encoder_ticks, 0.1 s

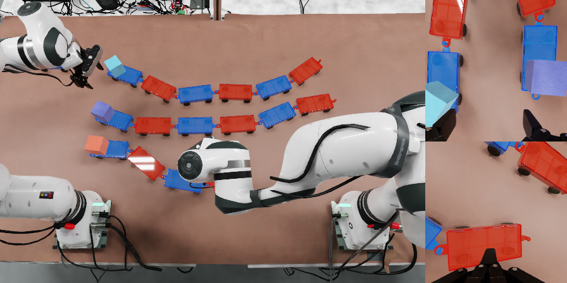R joints 78 20 3 -117 -18 123 63, 133 -6 119, 22 -25 -94, 47 -82 33, 0. L joints -2 3 0 -136 -7 141 113, 503 503 159, 0 -9 -100, -94 33 -3, 89. Camera -93 17 1041, 34 1 -94, 0 -100 -1
2939,2278,2078,721,1839,3447,2763,0,2026,2086,2046,496,1963,3648,3331,89

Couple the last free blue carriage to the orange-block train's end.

2939,2313,2080,759,1871,3419,2784,0,2044,2134,2069,571,1999,3604,3327,89
